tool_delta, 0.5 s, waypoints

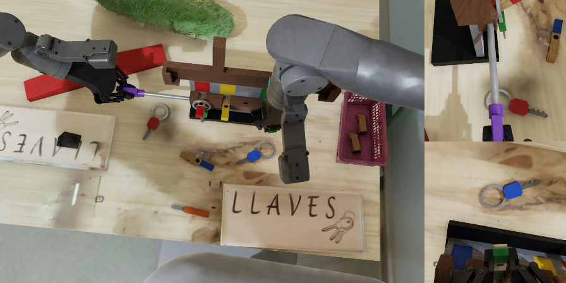R 115 711 231, 0 100 -3, -99 -1 -14, 13. L -170 747 316, 70 70 -9, -12 0 -99, 10. Camera 841, 0 96 27, 100 0 0

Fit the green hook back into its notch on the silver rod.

R493504500500499514487 L500500500500500500490
